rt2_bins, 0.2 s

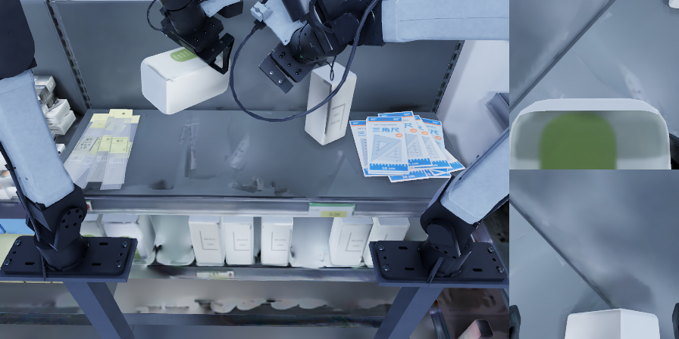R 304 -66 235, 80 20 -57, 54 -66 52, 98. L 323 93 218, 36 -22 -91, -70 -71 -11, 89. Camera -353 -9 581, 71 1 -70, 2 -100 0

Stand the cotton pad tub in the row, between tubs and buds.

0 139 98 136 147 159 115 0 94 117 117 144 137 112 77
